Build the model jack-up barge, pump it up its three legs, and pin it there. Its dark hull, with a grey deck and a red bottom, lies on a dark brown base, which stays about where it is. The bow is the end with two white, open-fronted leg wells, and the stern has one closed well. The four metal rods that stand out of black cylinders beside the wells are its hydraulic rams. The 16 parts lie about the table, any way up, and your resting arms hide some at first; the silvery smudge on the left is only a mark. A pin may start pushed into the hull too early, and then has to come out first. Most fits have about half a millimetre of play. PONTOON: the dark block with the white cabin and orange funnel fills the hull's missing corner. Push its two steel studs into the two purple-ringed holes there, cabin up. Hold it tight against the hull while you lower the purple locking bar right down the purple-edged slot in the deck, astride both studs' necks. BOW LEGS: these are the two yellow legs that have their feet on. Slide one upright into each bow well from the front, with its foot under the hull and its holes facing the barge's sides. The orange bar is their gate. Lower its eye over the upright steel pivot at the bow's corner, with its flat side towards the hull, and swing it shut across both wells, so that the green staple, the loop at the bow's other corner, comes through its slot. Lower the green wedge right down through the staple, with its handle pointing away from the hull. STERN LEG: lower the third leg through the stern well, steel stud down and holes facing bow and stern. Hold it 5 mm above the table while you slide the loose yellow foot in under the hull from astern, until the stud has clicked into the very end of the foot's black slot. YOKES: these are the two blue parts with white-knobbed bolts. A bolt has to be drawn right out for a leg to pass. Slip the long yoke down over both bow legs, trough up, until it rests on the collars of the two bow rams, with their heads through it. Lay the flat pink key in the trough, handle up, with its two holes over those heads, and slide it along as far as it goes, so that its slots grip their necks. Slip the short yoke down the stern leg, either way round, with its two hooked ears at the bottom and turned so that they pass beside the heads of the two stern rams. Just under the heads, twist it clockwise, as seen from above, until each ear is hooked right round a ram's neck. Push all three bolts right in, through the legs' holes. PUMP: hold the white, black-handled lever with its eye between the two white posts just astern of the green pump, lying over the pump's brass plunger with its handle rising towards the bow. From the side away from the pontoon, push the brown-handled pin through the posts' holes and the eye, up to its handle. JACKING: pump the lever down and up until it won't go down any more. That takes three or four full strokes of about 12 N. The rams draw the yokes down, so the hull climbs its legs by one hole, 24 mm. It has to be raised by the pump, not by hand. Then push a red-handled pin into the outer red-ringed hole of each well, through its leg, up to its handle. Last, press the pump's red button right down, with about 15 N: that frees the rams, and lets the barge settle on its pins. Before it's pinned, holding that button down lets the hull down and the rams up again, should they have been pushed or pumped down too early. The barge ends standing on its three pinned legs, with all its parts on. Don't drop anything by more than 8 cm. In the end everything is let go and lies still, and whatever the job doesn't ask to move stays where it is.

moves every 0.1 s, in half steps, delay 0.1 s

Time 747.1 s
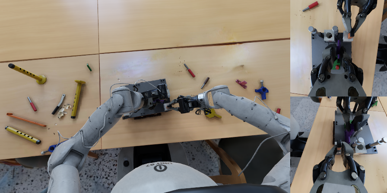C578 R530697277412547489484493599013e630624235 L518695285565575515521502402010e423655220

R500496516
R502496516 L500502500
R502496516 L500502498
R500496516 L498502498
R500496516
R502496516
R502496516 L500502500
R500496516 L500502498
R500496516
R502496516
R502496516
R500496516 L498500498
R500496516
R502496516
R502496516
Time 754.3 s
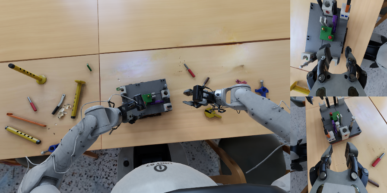C578 R548690288417554510516506598041e638616224 L490690270557579524540499408043e402649198

R511504505492512497500 L459496489500494500500
R515506508491516495500 L445496490500492500500
R519508510489518495500 L429498490498492502500
R510506503492512497500 L455498493
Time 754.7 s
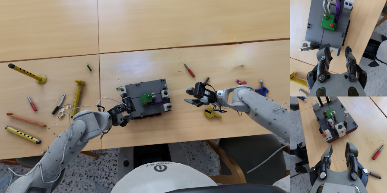C578 R551691290420557517528511595041e639615222 L479690267555580526545498411043e395643191

R511506505492512497500 L454496497500494500500e481476470
R515506508489516495500 L442494496500492500500e476464463
R519508510489520495500 L428498496500490502500
R509504505492512497500 L452498497
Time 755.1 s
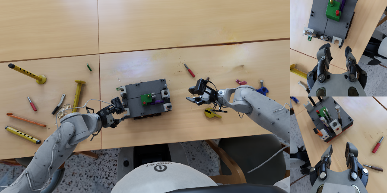C578 R554692293424561522539516590041e640614221 L468690266553580528550498413043e390635185

R512506503492512497500 L452500495498496500500
R515506508491516495500 L440498495498494500500
R517508510489518495500 L424500498500490504500
R509504505492512497500 L450500496500494502500
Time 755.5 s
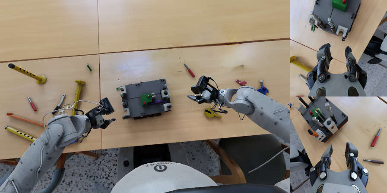C578 R557693295429565527550520584041e640614220 L456690266551581530553498415043e385625180

R511504505492512497500 L450500494498494502500
R515504510491518495500 L440498495498494500500
R517506512489520495500 L426500496498492502500e490446479
R508502505492512497500 L451502492498494502500e498480478
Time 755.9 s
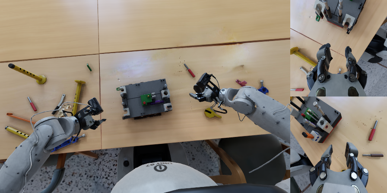C578 R561695298435569531561523576041e640613220 L444690265548582531557498418043e382614177

R509502507492512497500 L453502493498494500500
R513504510490516497500 L440500495500492500500
R517504512491518495500 L426500498500490500500
R509504507492512497500 L452498497500492500500
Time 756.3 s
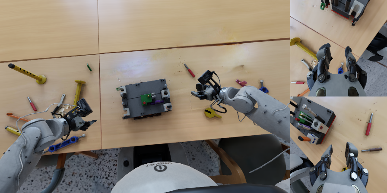C578 R564696300441573534570526566041e640613220 L432690264545583532561498421043e383613172

R505502507492512497500 L450498498500492500500
R513506510491516495500 L440498497500492500500
R515504512490518497500 L426500498498490502500
R507502507492512497500 L450498498500492500500
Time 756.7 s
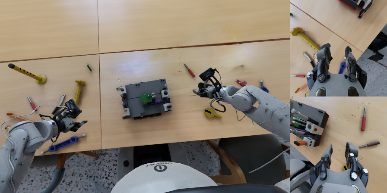C578 R567697303447577536578527556041e640613220 L420690263543584534565498424043e385616167

R509504509492512497500 L450498500500492500500
R513504511490516497500 L440500499500492500500e499490494
R519506514489520495500 L428500500500490500500e498486496
R509504509492512497500 L450500496
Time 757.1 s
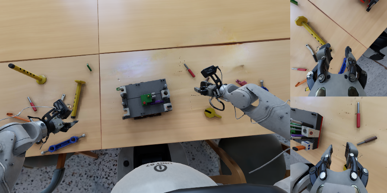C578 R570698305454581537585528544041e640613222 L408690262540584535569497428043e385616165

R509504509494512497500 L451504503500494502500
R515506512491518495500 L441508507500492502500
R517506514489520495500 L428512510498490502500
R507502509492510497500 L457506507e490476517
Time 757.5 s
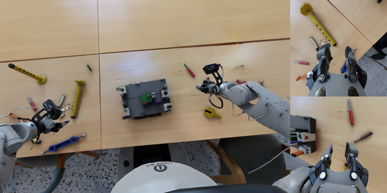C578 R574699307461584537591528532041e639614224 L396692263537586536573498432043e384614166

R509502509492512497500 L460512512500494502500e487468525
R515504512490518497500 L448522514500490502500
R516506516491520495500 L434530515498486502500
R509504509494512497500 L458516511498492502500
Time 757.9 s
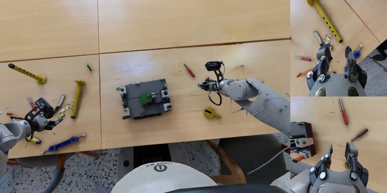C578 R577700310468588536595526519041e638614226 L386696265534586538577498436043e382608172

R507502509492510499500 L462518516498494502500
R513506510490516497500 L455528525500490502500
R516506516491520495500e490514515 L437538523497488506500
R507504509492512497500e493512511 L453532503493494505500
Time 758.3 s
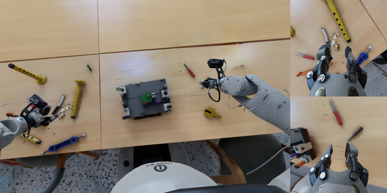C578 R580701312475591534597524506041e636615229 L377699271531586542582499442043e380597186

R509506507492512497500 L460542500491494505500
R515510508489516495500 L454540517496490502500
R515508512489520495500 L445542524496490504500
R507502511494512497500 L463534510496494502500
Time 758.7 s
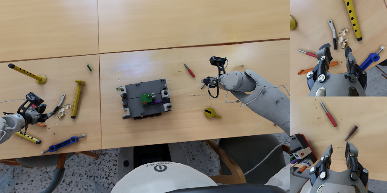C578 R584703314482594530598521493041e634616232 L367706274526588540585499448043e383592204

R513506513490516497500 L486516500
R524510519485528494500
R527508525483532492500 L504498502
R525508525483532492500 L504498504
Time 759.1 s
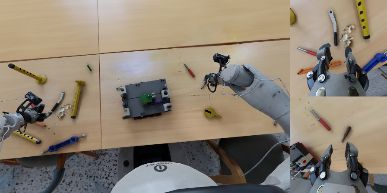C578 R588704317491597524596515475041e631617237 L363710274524589539586499449043e384595209

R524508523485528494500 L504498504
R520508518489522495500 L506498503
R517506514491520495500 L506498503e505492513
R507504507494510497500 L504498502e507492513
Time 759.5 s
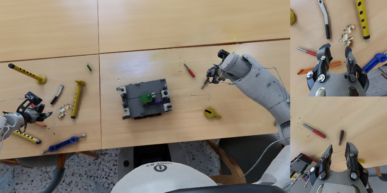C578 R593706322500599516589507456041e625618244 L364710274524589539586499449043e384595210

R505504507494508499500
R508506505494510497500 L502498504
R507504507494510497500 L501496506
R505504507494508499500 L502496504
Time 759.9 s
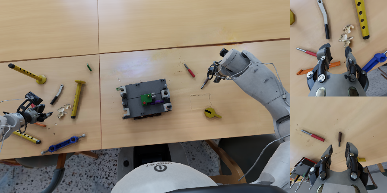C578 R595706323503599512586504449041e622619247 L364710274524589539586499449043e385594211

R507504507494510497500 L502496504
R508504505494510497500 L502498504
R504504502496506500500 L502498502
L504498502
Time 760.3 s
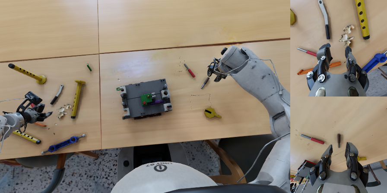C578 R597707325505600508582501443041e619619249 L364710274524589539586499449043e385594212

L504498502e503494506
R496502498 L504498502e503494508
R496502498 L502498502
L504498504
